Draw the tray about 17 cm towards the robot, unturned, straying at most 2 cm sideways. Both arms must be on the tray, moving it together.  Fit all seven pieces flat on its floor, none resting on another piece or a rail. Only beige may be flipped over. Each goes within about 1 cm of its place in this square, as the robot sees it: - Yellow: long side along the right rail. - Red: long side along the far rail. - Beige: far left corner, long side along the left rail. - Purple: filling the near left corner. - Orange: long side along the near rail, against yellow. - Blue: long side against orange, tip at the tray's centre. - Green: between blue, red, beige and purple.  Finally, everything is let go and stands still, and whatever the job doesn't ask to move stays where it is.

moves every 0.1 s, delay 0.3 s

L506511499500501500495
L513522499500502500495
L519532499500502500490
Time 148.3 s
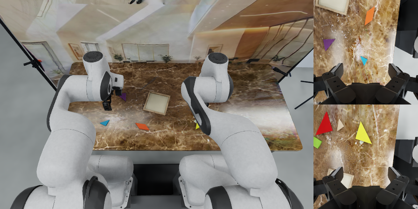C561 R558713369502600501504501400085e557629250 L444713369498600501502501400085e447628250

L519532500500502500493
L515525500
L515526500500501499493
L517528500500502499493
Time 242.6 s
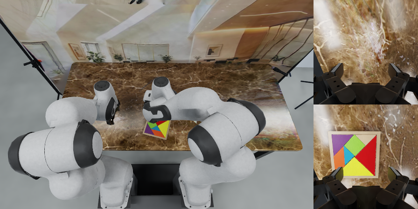C561 R507760375500600500526500597085e548621296 L441760370500600500526500597085e439621282

hold
hold
hold
hold
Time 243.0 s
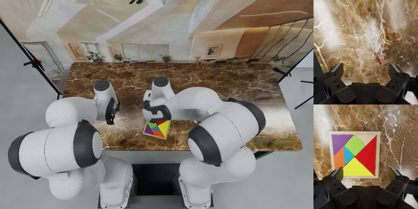C561 R507760375500600500526500597085e548621296 L441760370500600500526500597085e439621282

done
